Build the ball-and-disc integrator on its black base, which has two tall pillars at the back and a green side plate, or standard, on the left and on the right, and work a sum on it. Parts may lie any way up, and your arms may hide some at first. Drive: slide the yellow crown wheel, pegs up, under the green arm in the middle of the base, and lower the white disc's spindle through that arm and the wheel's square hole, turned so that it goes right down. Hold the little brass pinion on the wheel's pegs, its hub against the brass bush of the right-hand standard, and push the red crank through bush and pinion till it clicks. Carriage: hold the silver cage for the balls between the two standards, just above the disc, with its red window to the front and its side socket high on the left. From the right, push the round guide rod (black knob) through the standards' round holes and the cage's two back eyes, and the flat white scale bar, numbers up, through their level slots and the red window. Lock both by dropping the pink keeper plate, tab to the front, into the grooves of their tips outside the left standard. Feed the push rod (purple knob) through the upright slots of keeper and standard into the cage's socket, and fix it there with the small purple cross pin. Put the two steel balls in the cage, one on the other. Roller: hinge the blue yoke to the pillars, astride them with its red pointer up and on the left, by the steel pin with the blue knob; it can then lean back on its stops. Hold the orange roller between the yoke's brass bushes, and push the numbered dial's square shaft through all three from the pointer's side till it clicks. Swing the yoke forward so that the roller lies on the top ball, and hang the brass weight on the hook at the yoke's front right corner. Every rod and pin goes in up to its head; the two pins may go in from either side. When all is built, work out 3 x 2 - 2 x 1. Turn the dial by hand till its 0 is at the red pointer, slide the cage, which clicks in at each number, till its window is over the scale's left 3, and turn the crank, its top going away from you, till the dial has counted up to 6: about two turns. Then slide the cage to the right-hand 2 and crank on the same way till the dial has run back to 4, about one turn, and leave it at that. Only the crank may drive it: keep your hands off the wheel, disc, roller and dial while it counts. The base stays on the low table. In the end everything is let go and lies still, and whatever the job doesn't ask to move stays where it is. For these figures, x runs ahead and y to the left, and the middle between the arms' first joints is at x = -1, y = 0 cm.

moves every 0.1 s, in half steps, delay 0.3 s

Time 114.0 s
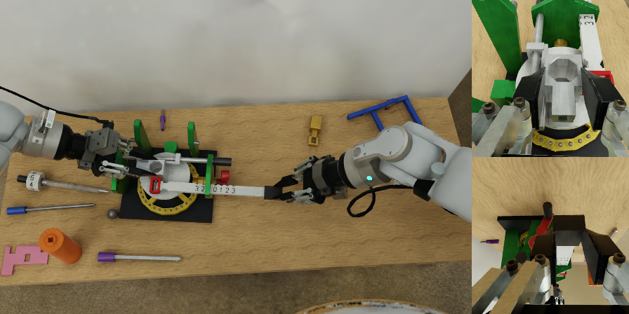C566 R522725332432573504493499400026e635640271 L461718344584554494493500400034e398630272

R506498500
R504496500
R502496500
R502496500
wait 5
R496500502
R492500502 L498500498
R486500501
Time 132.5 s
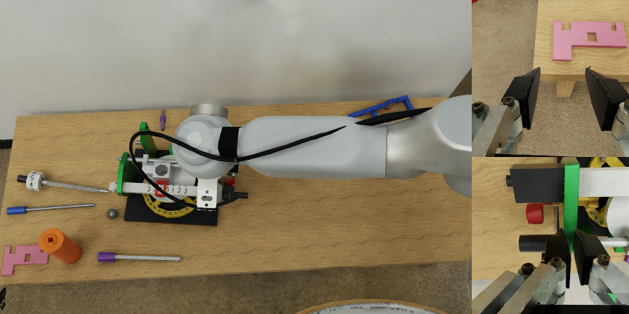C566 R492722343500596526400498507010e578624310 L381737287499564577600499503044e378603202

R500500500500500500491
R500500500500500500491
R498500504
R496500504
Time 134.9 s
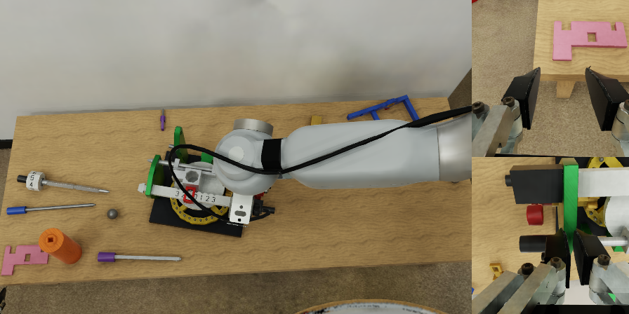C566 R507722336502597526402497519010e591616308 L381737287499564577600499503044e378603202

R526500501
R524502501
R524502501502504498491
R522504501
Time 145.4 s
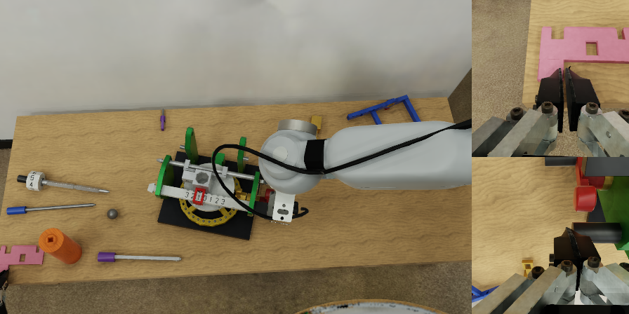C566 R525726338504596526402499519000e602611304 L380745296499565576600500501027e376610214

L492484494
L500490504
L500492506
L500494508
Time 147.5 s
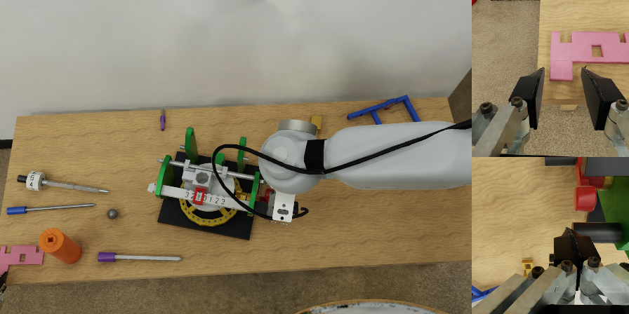C566 R525726338504596526402499519000e602611304 L378742296500564577600499501036e376609212

L500512502
L500514498
L500514498
L500514498
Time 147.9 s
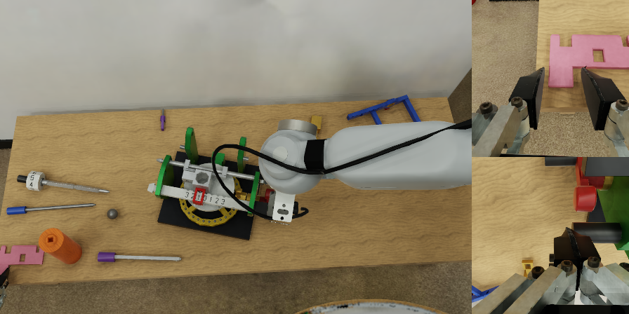C566 R525726338504596526402499519000e602611304 L378743298500564577600499501036e376610214

L500514498
L500516498
L500512496
L500508494
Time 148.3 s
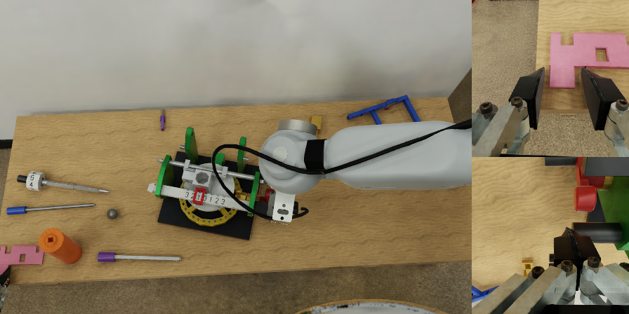C566 R525726338504596526402499519000e602611304 L378745299500563577600499501036e376611216

L500506494
L500506496
L500504496
L500504496
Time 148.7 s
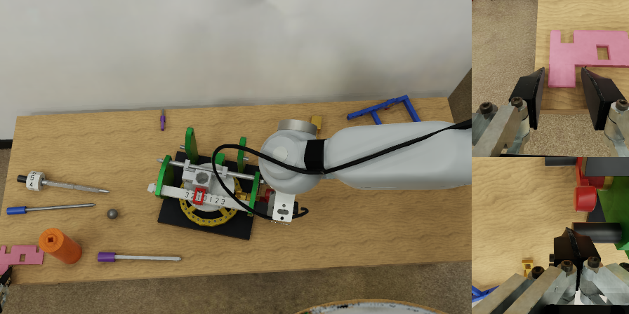C566 R525726338504596526402499519000e602611304 L378746299500564577600499501036e376612217

L500504496
L500504496
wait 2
L500504498
L500504498500502500476
L500504498500502500476
L500504498498500500483
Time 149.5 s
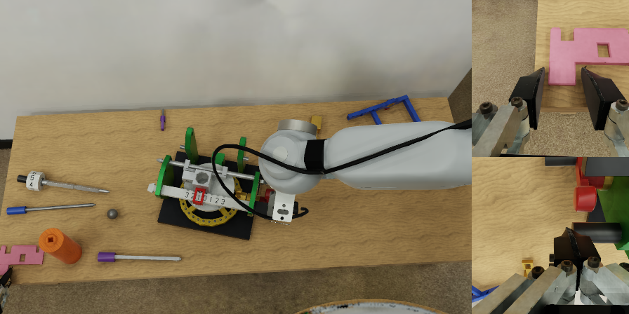C566 R525726338504596526402499519000e602611304 L378747299500564577600499501036e376612217

L500502496498500500490
L500502496498500500490
L500504498498500500490
L500504498
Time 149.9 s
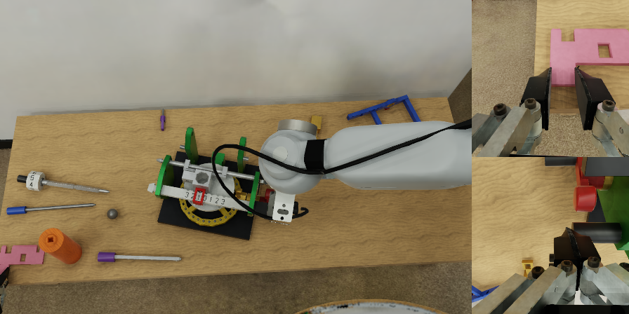C566 R525726338504596526402499519000e602611304 L378747299501563577600499500024e376612216

L500502496
L500502496
L500504498
L500504498
L500502496
L500502496
L500502496
R514486495 L500474498
R527470487 L500446500500500500490
R517446477496506502500 L501430524505508514490
R498430468492512506500 L506432546507518528490
R459438470487524517500 L509442561506524536490
R440458467481534525500 L503452562506526540490
R434478467479536525527 L505452568508528542490
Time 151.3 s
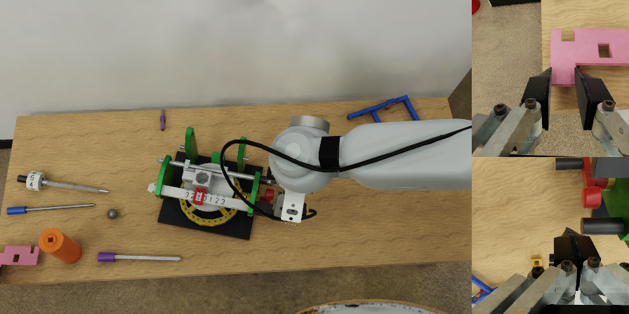C566 R526716334502597523403497523000e607608302 L378737301499564577599511492023e376607208

R435490469479538525527 L505450570510526545490
R434500467479538525521 L510444573512526543490
R434506467477538527506 L516440575512528541490
R434514465477538527500 L516432577514526543490
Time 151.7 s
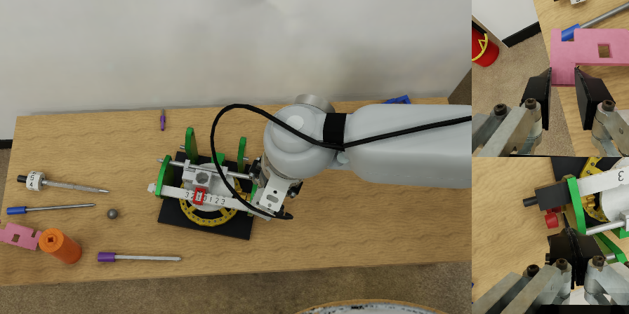C566 R514709328490599512412485545013e608610301 L377730311495561579589539476023e377606206

R436520465477538525500 L520428579518526543490
R434526463475538525500 L532426578520528541490
R434532463475538527500e501592476 L532426576518526541490
R434540461475538527500e502600468 L538422574520526539490
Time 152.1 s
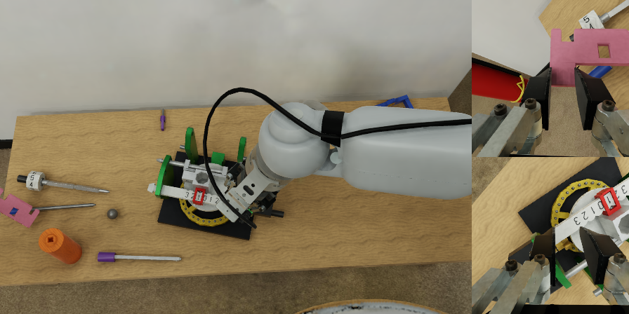C566 R497710320469595501435478573026e608623300 L380717326492551586562570464023e376607208

R434546457475538527500 L546416574522528537490
R434554459475538525500 L553418569522528537490
R430558457475536525500 L555416565524528537490
R434566459475534525500 L563418559526530537490
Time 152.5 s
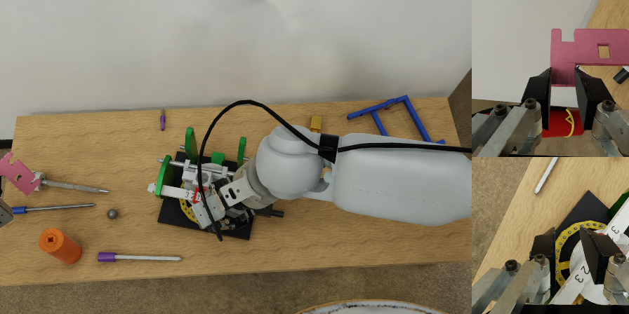C566 R484715315452588498459480589026e608639295 L386705339496539592534587465023e376609211

R440570459475534525500 L565418555526528537490
R454568464479528519500e484568449 L570422549526528535490
R462562468483520515500e484546463 L576422546526530535490
R477546481490512508500 L580430538526530535490
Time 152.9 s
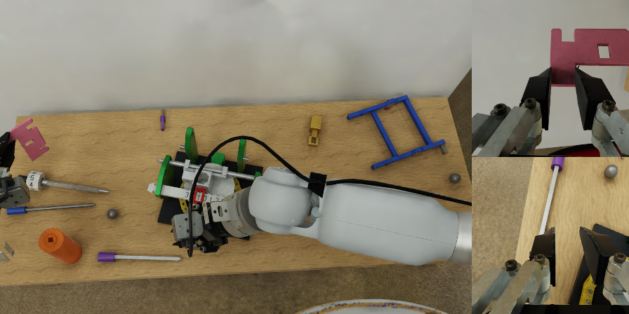C566 R469726309435576500487489599026e605659285 L398690351508523597500597477024e376610215

R489536481492508504500 L581430532526530533490
R496518490496504502500 L585438524526532531490e501516516
R500510492e501490512 L585440518526532531490e501518516
R502504496e501482518 L588454508525532531490
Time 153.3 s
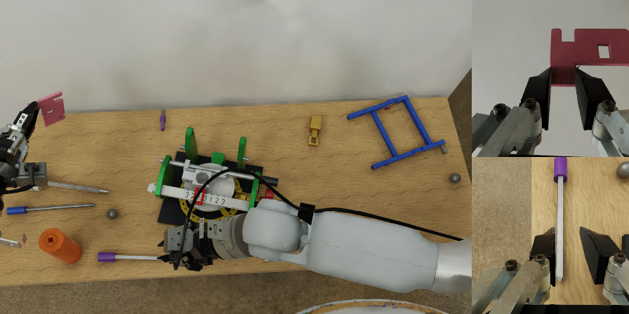C566 R462735305428569503502497600026e603669278 L415676359526510596471596498024e376611220

R504508496 L588458504526534531490
R504508494 L588464498526534531490
R504508494 L584468494525534531490
R504506494e501484516 L581478486525536531490
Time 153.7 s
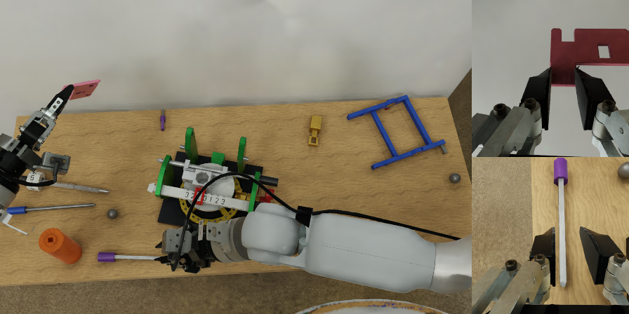C566 R461736304427569504503498600026e602668279 L436666361550501586450582528024e376614225

R502506496e501480520 L579484484525536531490
L571496479523534531490
L569498475523536529490e505514524
L561508471521536531490e507514526
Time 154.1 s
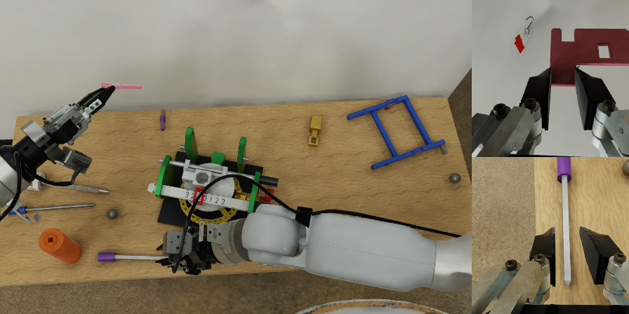C566 R462737303428569503503499600026e603667279 L452663358569501572444564552024e377615230

Re501480518 L554516471521536531490
Re499478522 L544526468521536531490
L538530470519536531490
L526540467516536533490
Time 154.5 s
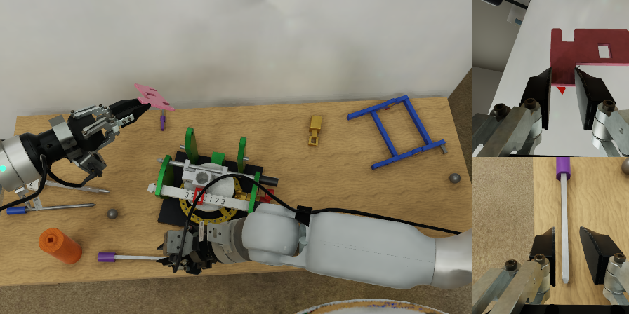C566 R462737304428569503503499600026e603666281 L467665351585510551450542576024e378617236

L518544469516536533490
L503550472514536535490
Re499478520 L497552476514536535490
Re499476522 L483554481514534537490
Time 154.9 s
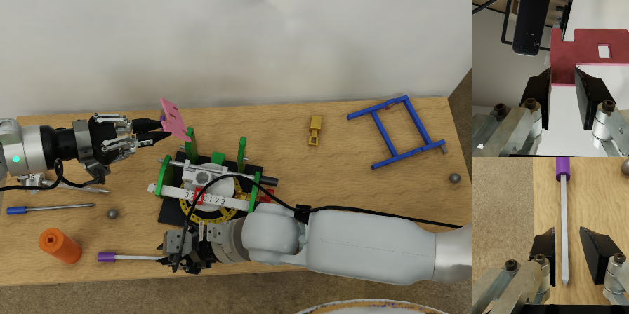C566 R462737303428569503503499600026e602663283 L474675342592529525469518593024e381617244

L473556483512534537490
L460556490512534537490e516500537
L452556494510534539490e518498539
L446552501510530539490
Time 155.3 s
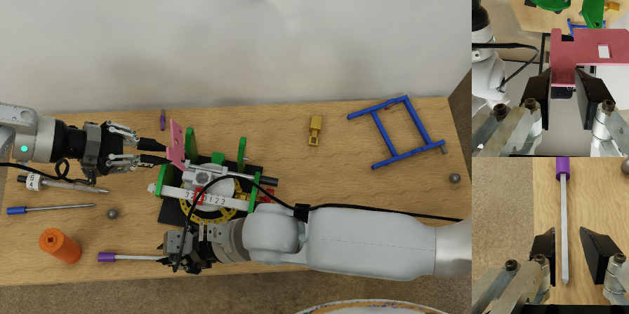C566 R462737304428569503503499600026e602661285 L472688336585552504493504600024e384616253

Re497478518 L444552505508528536490
Re497478520 L466544504505518524490
L490536504503508512490
L500524500
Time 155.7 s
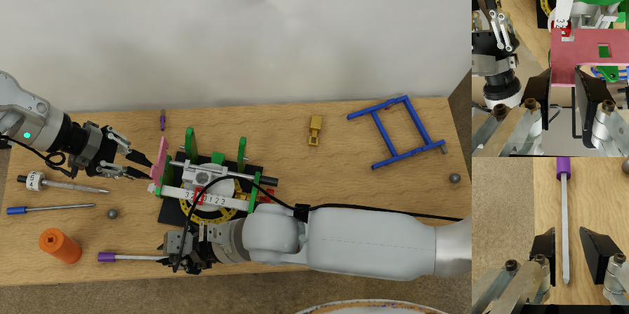C566 R462737304428569503503499600026e602661285 L462700334569572491514499599024e387616259

L504514500
L502506500
Re497486512
Re500488510
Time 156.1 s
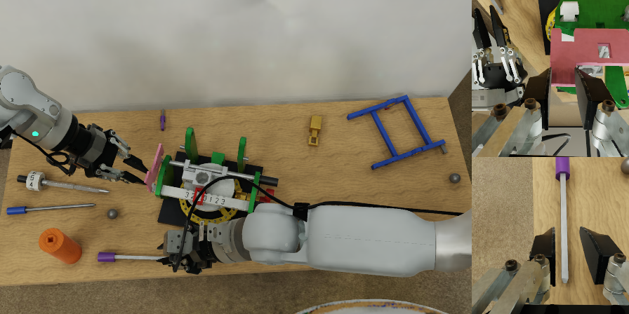C566 R462737304428569503503499600026e602659287 L460707334562578488520498598024e389616263

hold
hold
hold
L500506502
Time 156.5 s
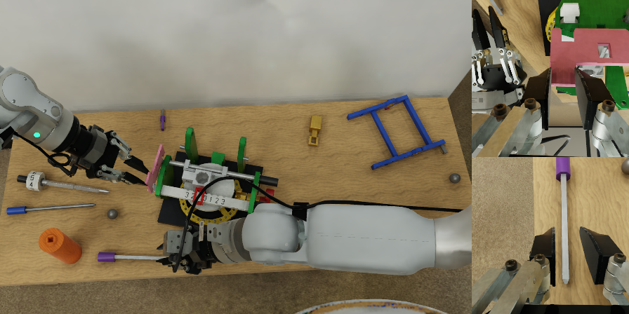C566 R462737304428569503503499600026e602658288 L460707334562578488520498598024e389616263

L500512504498500502490
L500512502
L502512502
L498514500
L498514500
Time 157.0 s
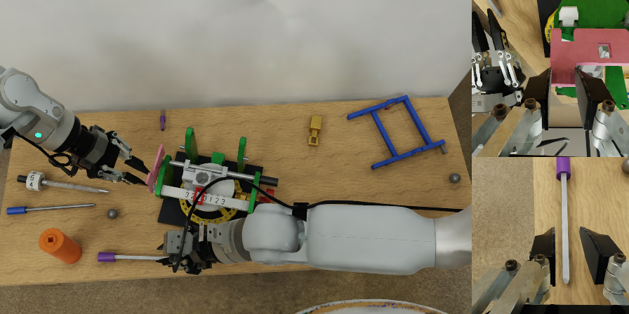C566 R462737304428569503503499600026e602657289 L460708334562578488521499598024e389617264

L500512502
L500514502e506494508
L500512500e504492508
L498512500
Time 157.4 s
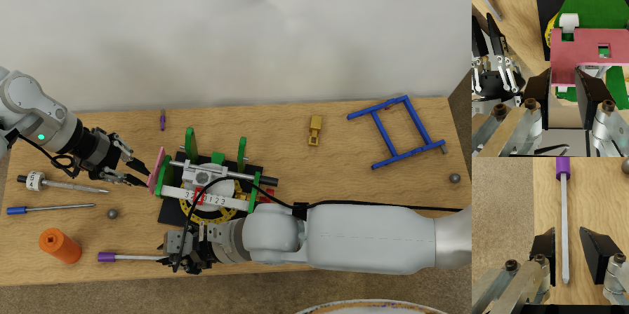C566 R462737304428569503503499600026e602657289 L460711335561578488520499598024e390617265

L500514500
L500512500
L498506500
hold
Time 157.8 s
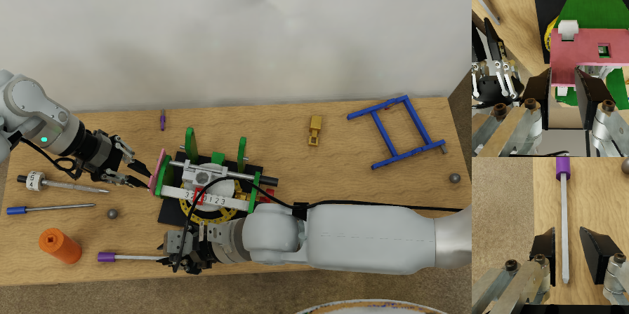C566 R462737304428569503503499600026e602657289 L460713335561578488520499598024e391617266

hold
hold
L500502500
L502504500502498498490
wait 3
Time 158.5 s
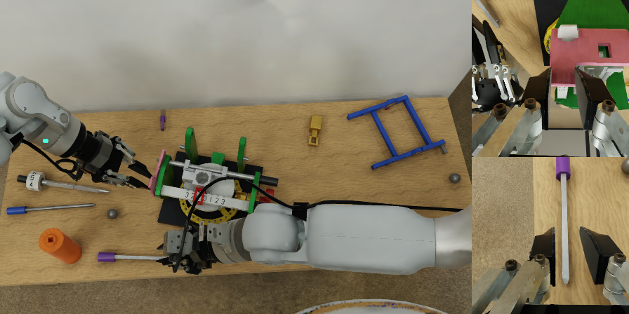C566 R462737304428569503503499600026e602657289 L460714335562578488520499598024e391617266

hold
R482518499 L500496498500500500521
R464536500 L500494498502500500521
R476530499 L500496500502500500516
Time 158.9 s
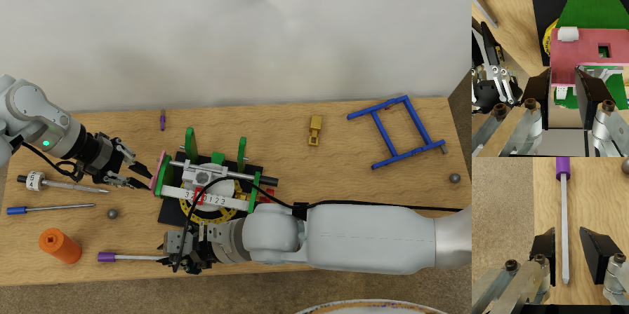C566 R462737304428569503503499600026e600658289 L460715335562578489520498598024e391617265

R490524502 L488482503
R490520504 L478470507
R486518497 L475466511
R494512498e488496507 L484480509
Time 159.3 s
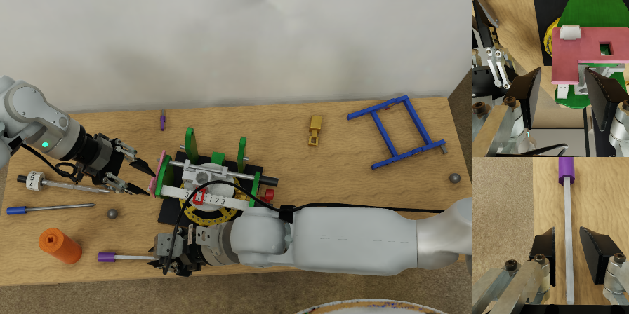C566 R457741304428569503503499600026e596660289 L460714334562578489520498598043e390617265

R494512500e488496509 L488484505
R492512502 L488484503
R490512502 L488482507
R492510502 L488484507
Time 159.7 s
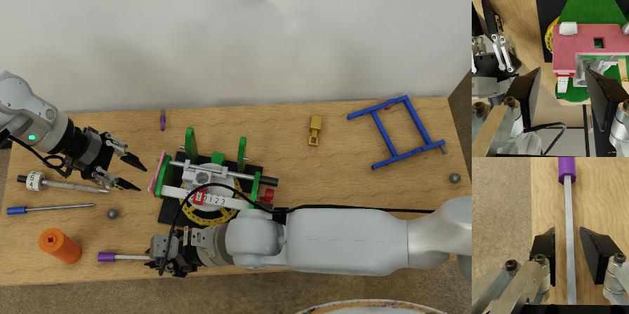C566 R454744303428569503503499600026e593661290 L456709335562578489520498598043e389615263

R494512500 L488484505e500482500
R498510500 L492490506e500480502
R500506498498500500474 L490492504
R500502498500500500474 L490492502
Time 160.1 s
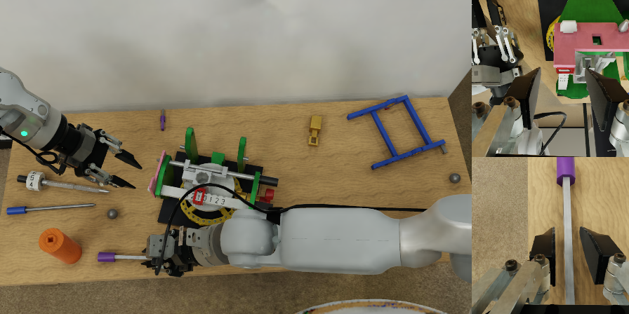C566 R452746304428569503503499600026e591661290 L454706335562577489520498598043e389614263

R500502498500500500484 L494492504
R500502498500500500495 L496496504
R500502496500498500494
R500500498500500500495
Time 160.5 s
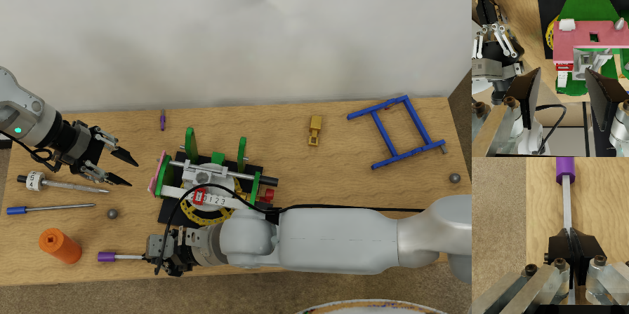C566 R452746304428569503503499600006e590662290 L453705336562578489520498598043e389612263

hold
hold
hold
hold
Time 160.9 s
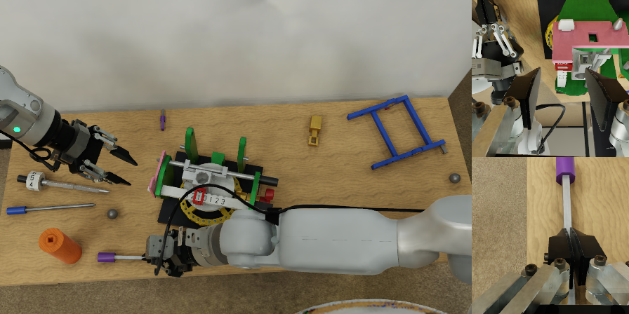C566 R452746304428569503503499600006e590662290 L453704336562578489520498598043e388611263

R502472500 L523456485508506498500
R500444500 L546412470514514497500
R515412511502504500494 L562390465518520495500
R533398520506510498494 L564396463518520497500
R553394525508514494494 L552416466514516499500
